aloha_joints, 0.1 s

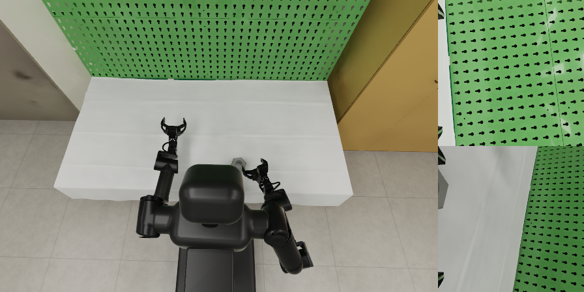R joints 29 -25 5 -122 -14 15 8, 418 -185 142, 88 39 -29, 42 -91 4, 105. L joints -10 12 -7 -81 5 -3 10, 647 275 223, 99 7 8, 8 -99 -12, 105. Camera -167 -41 1430, 46 3 -89, 5 -100 -1
[-0.182, 0.211, -0.121, -1.415, 0.082, -0.052, 0.169, 1.00, 0.509, -0.430, 0.086, -2.131, -0.250, 0.254, 0.142, 1.00]

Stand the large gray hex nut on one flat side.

[-0.182, 0.211, -0.121, -1.415, 0.082, -0.052, 0.169, 1.00, 0.552, -0.502, 0.096, -2.133, -0.271, 0.256, 0.196, 1.00]
